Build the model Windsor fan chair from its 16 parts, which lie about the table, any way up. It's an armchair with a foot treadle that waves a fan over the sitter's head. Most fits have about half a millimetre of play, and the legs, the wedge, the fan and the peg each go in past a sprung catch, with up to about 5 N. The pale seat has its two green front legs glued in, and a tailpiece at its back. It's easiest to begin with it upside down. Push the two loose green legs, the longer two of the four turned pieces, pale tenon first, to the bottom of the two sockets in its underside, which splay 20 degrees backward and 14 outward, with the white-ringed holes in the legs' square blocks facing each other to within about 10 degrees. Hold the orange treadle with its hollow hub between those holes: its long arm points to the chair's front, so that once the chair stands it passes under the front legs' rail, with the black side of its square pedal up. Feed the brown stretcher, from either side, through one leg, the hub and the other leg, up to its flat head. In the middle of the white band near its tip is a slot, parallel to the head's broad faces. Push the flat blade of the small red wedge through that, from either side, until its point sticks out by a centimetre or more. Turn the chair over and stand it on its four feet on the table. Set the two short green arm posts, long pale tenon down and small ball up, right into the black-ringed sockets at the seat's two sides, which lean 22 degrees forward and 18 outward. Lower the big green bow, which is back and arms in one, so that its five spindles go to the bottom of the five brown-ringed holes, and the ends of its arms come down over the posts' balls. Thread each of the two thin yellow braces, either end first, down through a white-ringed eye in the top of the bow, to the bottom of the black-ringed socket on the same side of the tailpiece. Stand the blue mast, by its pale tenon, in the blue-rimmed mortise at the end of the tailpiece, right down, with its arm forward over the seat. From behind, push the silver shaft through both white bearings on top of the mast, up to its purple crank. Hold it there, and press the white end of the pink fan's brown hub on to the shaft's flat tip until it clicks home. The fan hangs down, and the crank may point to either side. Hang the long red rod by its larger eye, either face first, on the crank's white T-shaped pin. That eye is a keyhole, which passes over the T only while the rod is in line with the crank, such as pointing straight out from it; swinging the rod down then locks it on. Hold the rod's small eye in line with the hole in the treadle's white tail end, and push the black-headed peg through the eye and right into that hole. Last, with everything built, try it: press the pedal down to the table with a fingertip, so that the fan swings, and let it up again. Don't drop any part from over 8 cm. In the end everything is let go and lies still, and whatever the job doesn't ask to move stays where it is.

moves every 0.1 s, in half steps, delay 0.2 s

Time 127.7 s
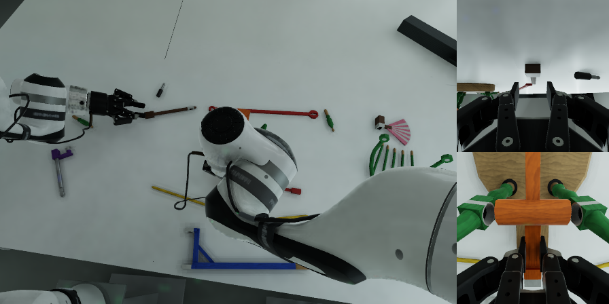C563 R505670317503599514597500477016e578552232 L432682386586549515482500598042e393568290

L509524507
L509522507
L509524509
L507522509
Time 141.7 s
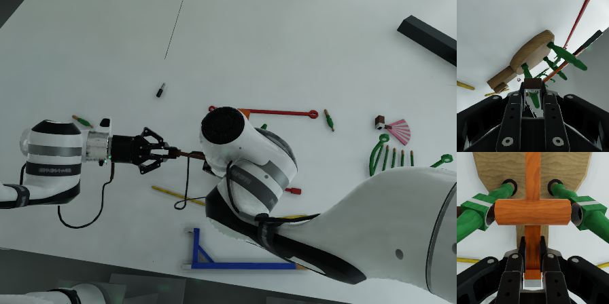C563 R505670317503599514597500477016e578552232 L467665335592539510517439577022e402547254

L523500494
L521500495
L521500495
L522500497
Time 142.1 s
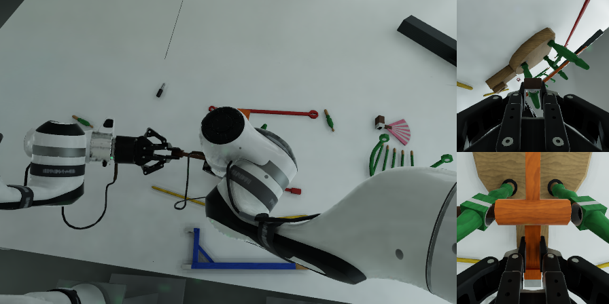C563 R505670317503599514597500477016e578552232 L469665335592539510517439578022e403547254

L524500496
L520500497
L520500497
L522500497
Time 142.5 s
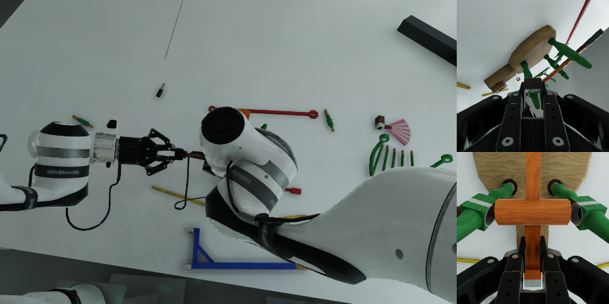C563 R505670317503599514597500477016e578552232 L472665334592539510517439578022e404547254

L524500496
L521500495
L521500495
L522500497
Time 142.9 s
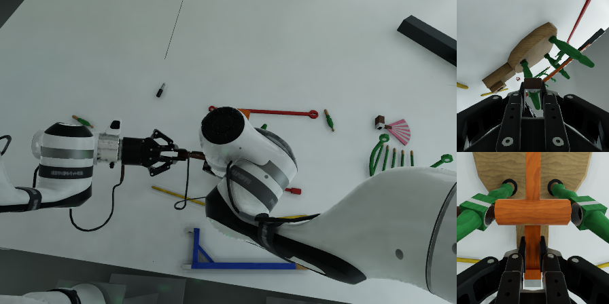C563 R505670317503599514597500477016e578552232 L474665334592539510517439578022e404547254

L524500496
L520500497
L522500497
L522500497
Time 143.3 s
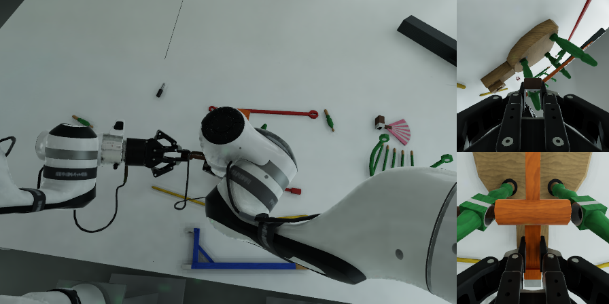C563 R505670317503599514597500477016e578552232 L476665333591539510517439578022e405547254

L524500496
L524500496
L522500497
L518500497
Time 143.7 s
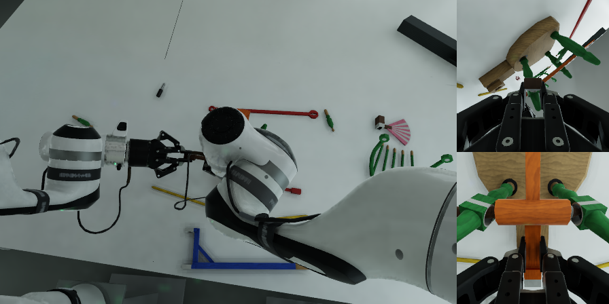C563 R505670317503599514597500477016e578552232 L478665332591539510517440578022e405547253

L514500500
L510500500
L510500500
L510500500
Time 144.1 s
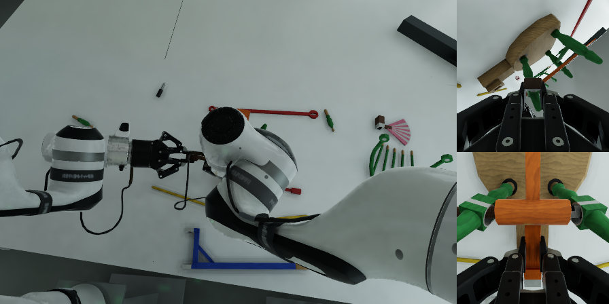C563 R505670317503599513597500477016e578552232 L480665332591539511517440578022e405547253

L510500500
L508500501
L506500501
L504500501
R498498500500500500514
R498498500500500500514
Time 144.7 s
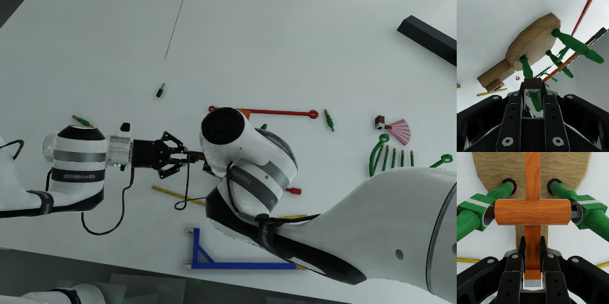C563 R505670317503599513597500477016e578552232 L481665332591540511517439578022e406547253

R498498500500500500514
R498500500500500500508
L497502505
R500504498 L497502505
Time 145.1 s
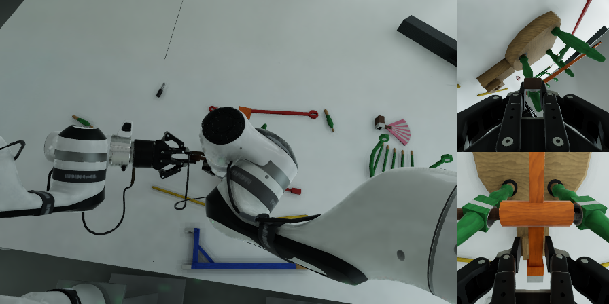C563 R505670317503599514597500477030e578551232 L481665332591540510518439577022e406547253

R500504498 L497502505
R500504500 L497502505
R500504500 L497502505
R500504500 L496502503
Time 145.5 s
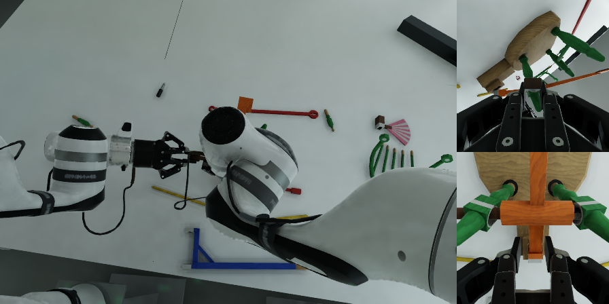C563 R505670317503599514597500477030e579551232 L481665332591540510518439577022e406547253

R500504500 L498502502
R500504500
R500504500
R500504500
R500504500
R500504500
R500504500
R500504500
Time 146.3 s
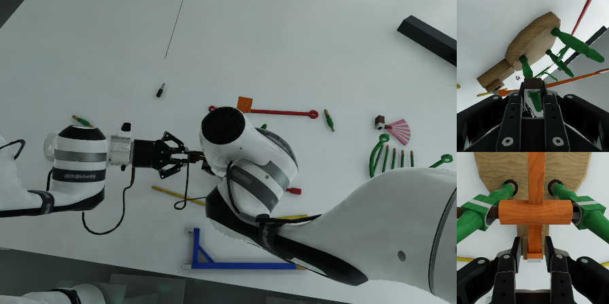C563 R505670317503599514597500477030e579551232 L481665332591539510518439577022e406547253

hold
hold
hold
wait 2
L504500497
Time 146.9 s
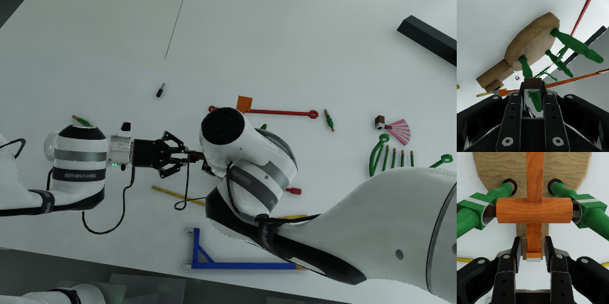C563 R505670317503599513597500477030e578552232 L481665332591539510517439577022e406548254

L506500497
L512500496
L517500495
L519500495
L525500494
L527500494
L527500494
L531500491
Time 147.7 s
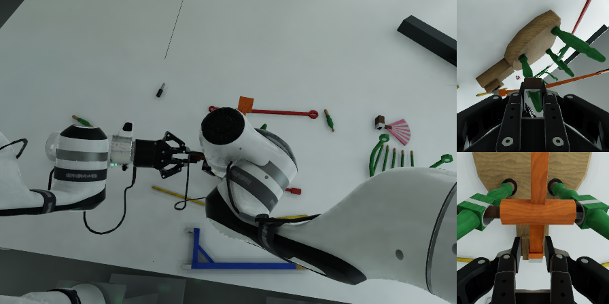C563 R505670317503599513597500477030e578552232 L482665332592539510518439577022e406548254

L533500491
L537500488
L539500488
L539502488
